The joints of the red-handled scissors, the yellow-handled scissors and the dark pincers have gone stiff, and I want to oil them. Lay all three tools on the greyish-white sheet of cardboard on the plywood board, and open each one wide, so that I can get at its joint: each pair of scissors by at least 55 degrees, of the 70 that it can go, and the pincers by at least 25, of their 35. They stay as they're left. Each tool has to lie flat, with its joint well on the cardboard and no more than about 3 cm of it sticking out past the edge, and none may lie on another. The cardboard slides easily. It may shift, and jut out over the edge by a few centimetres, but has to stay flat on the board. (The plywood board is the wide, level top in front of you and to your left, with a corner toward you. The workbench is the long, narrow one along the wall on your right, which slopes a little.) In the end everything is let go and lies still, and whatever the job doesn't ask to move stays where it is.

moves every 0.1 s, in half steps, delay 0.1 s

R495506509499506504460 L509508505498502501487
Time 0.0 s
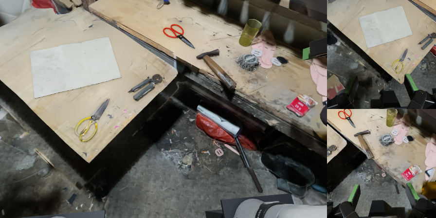C564 R592578324498588547600497509086e587535174 L412579311497589546600499507086e439533164

R488512517498510506460 L516516509497504503487
R473528542495524515460 L537538522494512506490
R457542564495536522463 L558558536491518508500
R440564595491552531472 L582584552484526510500
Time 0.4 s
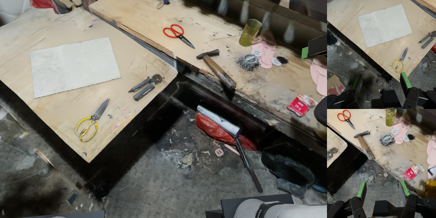C564 R589580327497588547600503500055e586530178 L415583312497589545600501504073e438531166

R430582614487564536482 L602602564482532511500
R424594632483572541491 L613616574478536512500
R423596644481578542500 L620624580476536511500
R422596652478582544500 L621628583476538511500
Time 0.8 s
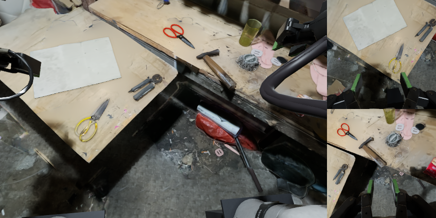C564 R578592341495590544592521467036e583518196 L430598320498593538599508487073e433521179

R421596658478584544500 L622628585474538511500
R418596659478584544500 L623626590474538511500
R416596660478584544500 L622624594474540509500
R412596659479584542500 L623626596474542509500
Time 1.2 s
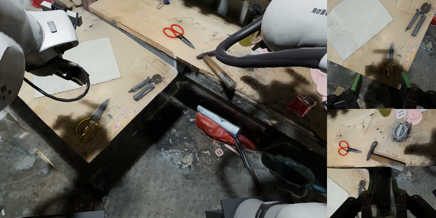C564 R566606360493593537565532431036e579508226 L448617329499596528594511467073e433510204

R412596659479586542500 L621628598474542509500
R412596659480586540500 L623630598475542507500
R414596658480586538500 L625632599475542505500
R414596660478586537500 L625632599477542506500
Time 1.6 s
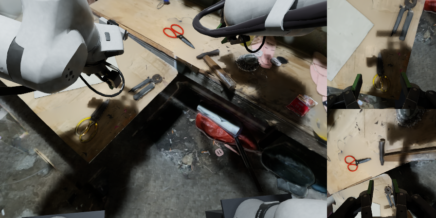C564 R553619380490594531523533408036e580510255 L465634339499599516585509448073e437508234

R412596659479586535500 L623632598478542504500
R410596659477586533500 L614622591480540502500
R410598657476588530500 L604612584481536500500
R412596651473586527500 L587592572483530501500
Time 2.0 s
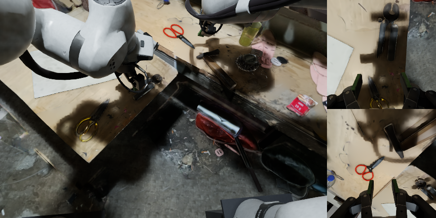C564 R542631397485595527481524405036e581519278 L480650348500600508575505434073e442514257

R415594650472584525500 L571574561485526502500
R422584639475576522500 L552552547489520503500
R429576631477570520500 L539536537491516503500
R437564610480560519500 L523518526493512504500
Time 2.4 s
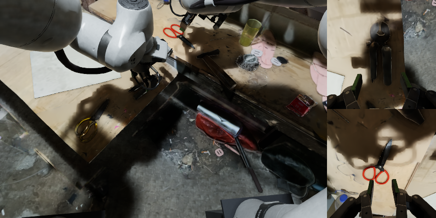C564 R530646418483596521439506421036e574538299 L491662356501600502566500425073e446524273

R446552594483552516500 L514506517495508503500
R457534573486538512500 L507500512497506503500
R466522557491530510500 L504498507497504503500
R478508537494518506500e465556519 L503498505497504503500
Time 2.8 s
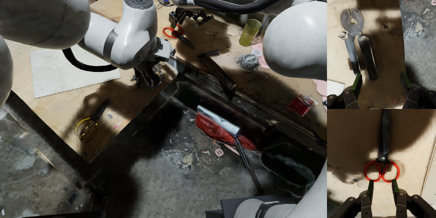C564 R524653427482597518425498434036e569552307 L492663358501600501565500424073e447526275

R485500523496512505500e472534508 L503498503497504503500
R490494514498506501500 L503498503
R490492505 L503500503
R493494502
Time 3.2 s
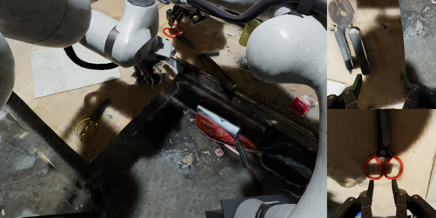C564 R522654431481596519421497439036e566557309 L492663358500600500564500423073e447527276

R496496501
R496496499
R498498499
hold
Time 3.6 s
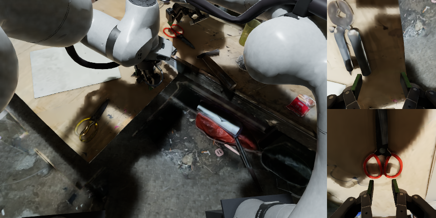C564 R522654431481597518420495440036e565558309 L492663358500600500564500423073e447527276

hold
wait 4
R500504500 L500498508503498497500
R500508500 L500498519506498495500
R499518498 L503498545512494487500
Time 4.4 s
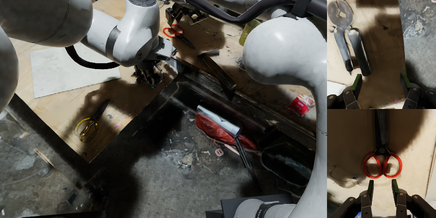C564 R522654431481597518420495440036e565558309 L493663358500600500564500423073e447527276

R499526498 L504500568518490481500
R498532499e481514500 L504508589522486475500
R498534499e479516500 L506516598523484472500
R497530503 L509528588519486472500
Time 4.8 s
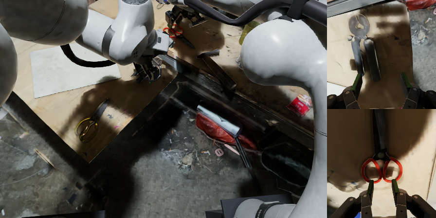C564 R522657430481597516420494440036e564559310 L492662367507599509567502426073e446528278

R496524505 L512538577516488474500
R500518508 L513542552512490481500
R503514509 L513540533508494488500
R503512509e486508498 L513532519505496491500
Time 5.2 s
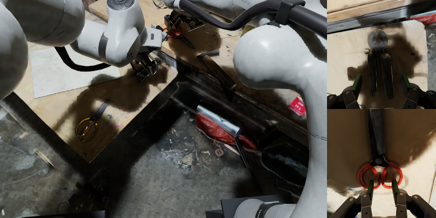C564 R521661429481597516420494441036e562561309 L492668377516597517571501429073e444534284

R501510509e484508497 L510522514502496492500
R500508508 L509512511504496495500
R498504508 L507506511504498495500
R500504508 L505502510504498495500
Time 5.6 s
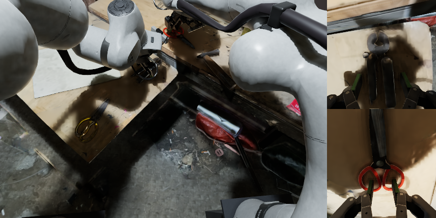C564 R521662429481597516420494441036e560562309 L493670378516597517571500429073e444536286

R501502509 L506502508504498495500
R503502509 L506502508504498495500
R502502507 L506502508504496495500
R501502504 L505502506
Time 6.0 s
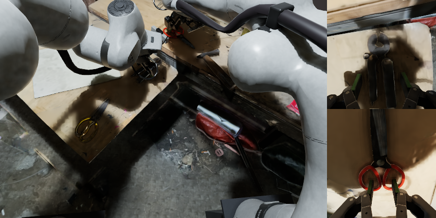C564 R521662430481597517420495440036e560562309 L493670378517597518571500430073e444536286

L503502503
hold
hold
hold
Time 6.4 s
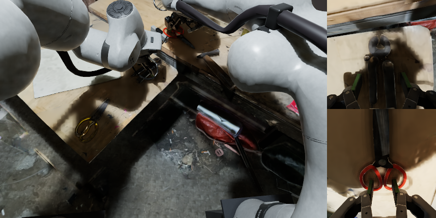C564 R522663431481597518421496439036e560562309 L494671379518597519572500430073e444537286

hold
R501500498499500502464 L499500498500500500460
R501498498499500502464 L499500498500500500460
R501498498499500502467 L499498498500500500460
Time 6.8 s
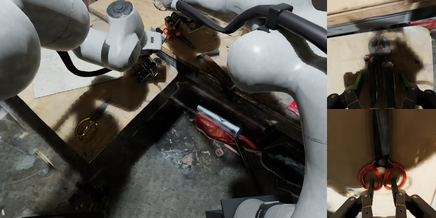C564 R521663431481597518421495439029e560562309 L494671379518597519572500431064e444537286

R501498498498500499477 L499498498498500501460
R501494498498500499485 L497496497498500501460
R501490498498500499486 L494494498499500502460
R501476498498500499486e488488492 L490486497499500502460
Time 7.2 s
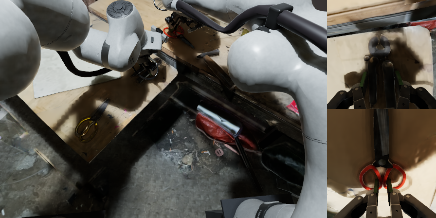C564 R521663431481596518420495440015e560562309 L494671379518596519572500431051e444537286

R501462498e487482488 L484476497
R501444496 L478464497
R498430493 L470454495
R497426489 L469446493
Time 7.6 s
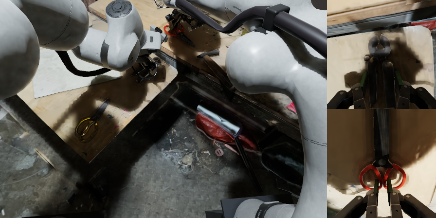C564 R522660432480596519420495440015e559561309 L493670380519596519572500431051e443536286

R500426487 L471444487
R502440486 L476452482
R503454484 L481458480
R503470484 L486468479
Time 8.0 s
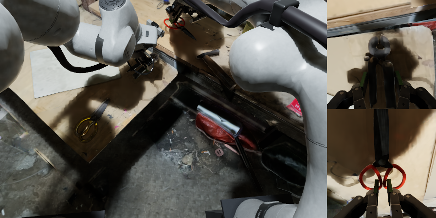C564 R521651432480596519421495439015e559558307 L490665381519596520572500431051e441534284

R503480484e487484488 L489476480
R503486484e487486488 L491480483
R501486484 L490480484
R500488485 L492480485
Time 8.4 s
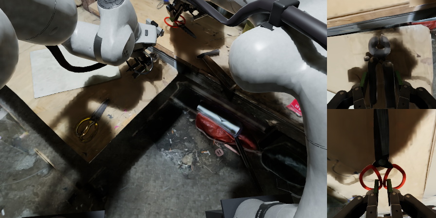C564 R521650432480596519420495440015e559557307 L490664380519596520572500431051e441533284

R500490485 L491480487
R502488488 L491480487
R501488490 L493484489
R500492494 L496492493
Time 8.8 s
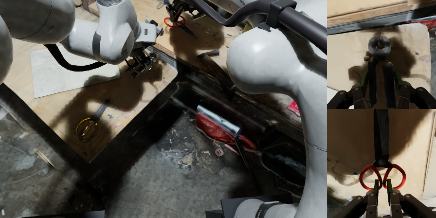C564 R521649431481597517421495439015e558557306 L489662379518597519572500430051e441531282

R502496494
R501500496
R501504496 L501506502
R501504498 L503504505
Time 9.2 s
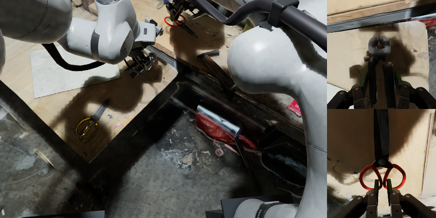C564 R521648431481597517421495439015e558556306 L488661378517597518572500430051e441530281

L502504507
L502504507
L502504507
L502502507
L502502507
L502502507
L502502507
L491502510501502498490
L478502510
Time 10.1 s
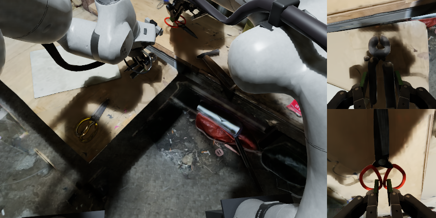C564 R522648430481597517421495439015e558556306 L488661378517597518572500430051e440530281

L447502517501508498490
L420500522500510500490
L385498528498514499490
L361496531498518499490
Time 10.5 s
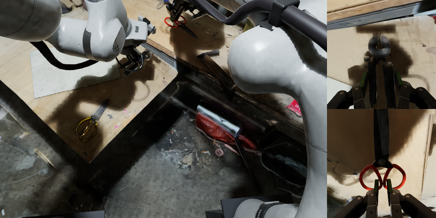C564 R522648430481597517421495439015e558556306 L478661381518597518569500428051e434530282

L345494534498520499490
L338496536498522499490
L338496536498522499490
L342498538498522499490
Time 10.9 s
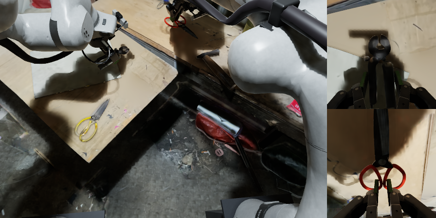C564 R522648430481597517421495439015e558556306 L455660385519597516563500423051e424531282

L346498539499522498490
L349498542499524498490
L362504540499522498490
L375512539499520498490
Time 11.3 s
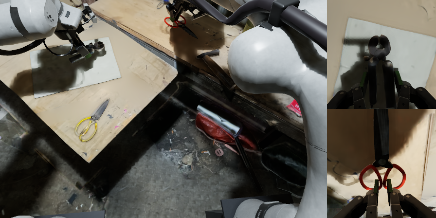C564 R522648430481597517421495440015e558556306 L428659390520597514555501417051e413534282

L404528533499516498490
L429544528499514498490
L463552520499510498490
L485556514498508499490
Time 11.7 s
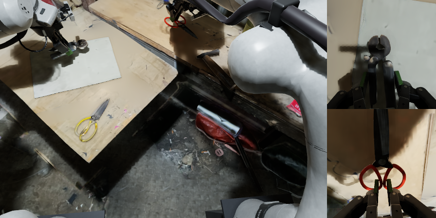C564 R522648430481597517420495440015e558556306 L411662394522597513550501413051e405540284

L500546508498506499490
L502534507
L502520507
L500510508
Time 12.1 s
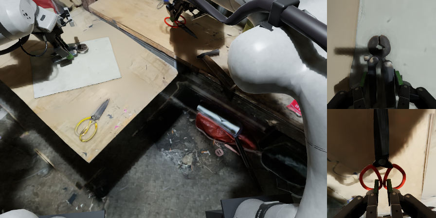C564 R521648430481597517420495440015e558556306 L411669395525596512548499413051e403544287

L500504508
L500504506
L501504504
L503506503
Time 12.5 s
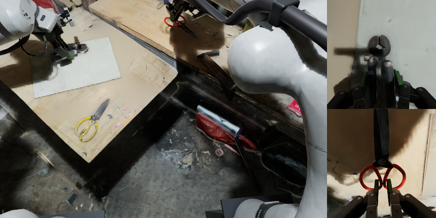C564 R521648430481597517420495440015e558556306 L410669395525596512548499412051e403545287

L501506502
L499504502
L498504501
L496502501
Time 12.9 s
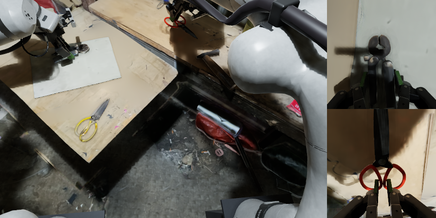C564 R521648430481597517420495440015e558556306 L411669396524596512547499412051e403545287

L496500501
L496500501
hold
hold
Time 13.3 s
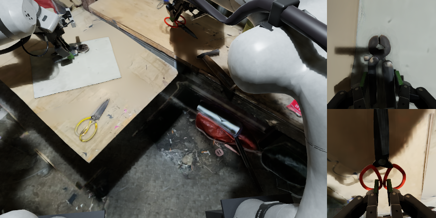C564 R521648430481597517420495440015e558556306 L411669396524596512547500412051e403546287

hold
hold
hold
L501498498500498500516
L500498500500498500516
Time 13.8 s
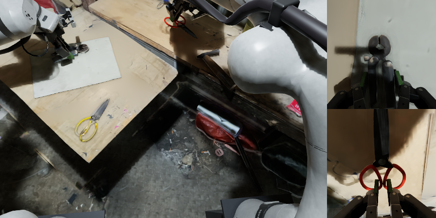C564 R521648430481597517420495440015e558556306 L411669396523596512547500412051e403546288

L499488498499500502516
L497478497498500501509
L474470482492500514500
L454464467484502524500
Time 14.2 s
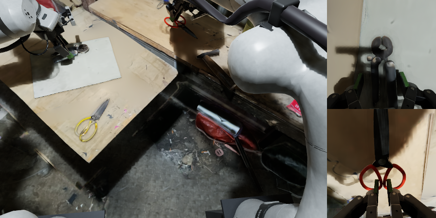C564 R521648430481597517420495440015e558556306 L410668397522597513548501412067e404545287

L439466454480502532500
L435472451477502535500
L447480455479502527500
L460490461483502522500
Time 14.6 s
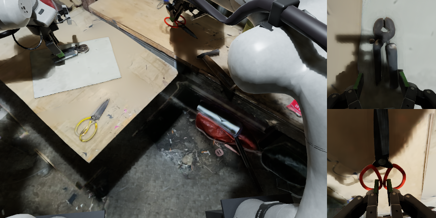C564 R521648430481597517420495440015e558556306 L400663394506600505547502412067e408542287

L478498468488500513500
L489502474490500505500
L496502478493500502500
L496500478494502500500
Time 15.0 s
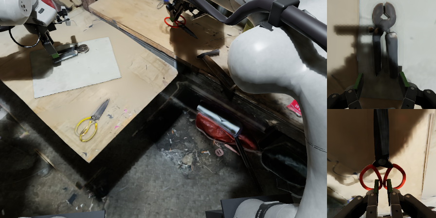C564 R521648430481597517420495440015e558556306 L398663392500600502547502412067e410541287

L498500480494502500500
L498500480494502500500
L499500483
L500498487
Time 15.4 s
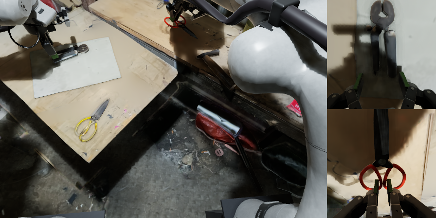C564 R521648430481597517420495440015e558556306 L398663391500600500547500412067e410541287

L500498492
L500500494
L501500496
L501502496
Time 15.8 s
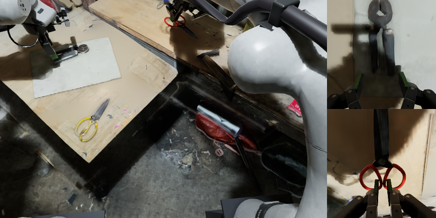C564 R521648430481597517420495440015e558556306 L397663390500600499547499412067e410540287

L501502496
hold
hold
hold
hold
